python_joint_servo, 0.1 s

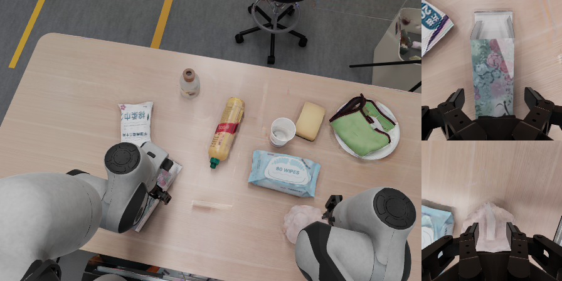R joints -2 -28 -6 -176 -5 149 32, 286 -281 130, 1 0 -100, -98 -17 -1, 40. L joints 14 -3 -23 -172 -3 169 -30, 310 205 54, 1 1 -100, -37 -93 -2, 85. Camera 148 -2 1010, 34 6 -94, 18 -98 0
right.servo_j([-0.032, -0.487, -0.110, -3.072, -0.094, 2.594, 0.559])
right.gripper.move(0.040)
left.servo_j([0.241, -0.050, -0.405, -2.993, -0.053, 2.953, -0.521])
left.gripper.move(0.085)

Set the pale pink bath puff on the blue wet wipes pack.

right.servo_j([-0.029, -0.366, -0.107, -3.061, -0.089, 2.690, 0.569])
right.gripper.move(0.036)
left.servo_j([0.253, 0.090, -0.317, -2.968, 0.256, 3.049, -0.721])
